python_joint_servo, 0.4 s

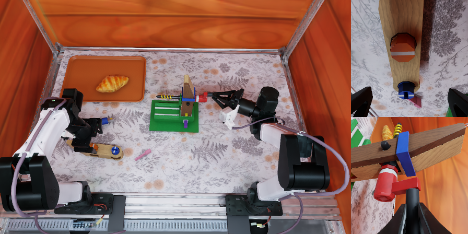R joints 0 87 34 40 -62 -91, 357 -163 194, 47 88 -12, 23 1 97, 14. L joints 2 76 52 -66 15 -79, 206 274 102, 1 -26 -97, 99 -14 4, 75. Camera -146 5 957, 48 -2 -88, 0 -100 3
right.servo_j([0.005, 1.527, 0.592, 0.695, -1.089, -1.581])
right.gripper.move(0.014)
left.servo_j([0.042, 1.327, 0.906, -1.144, 0.257, -1.383])
left.gripper.move(0.075)

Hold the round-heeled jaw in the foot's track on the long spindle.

right.gripper.move(0.000)
left.servo_j([0.034, 1.343, 0.871, -1.123, 0.247, -1.414])
left.gripper.move(0.076)
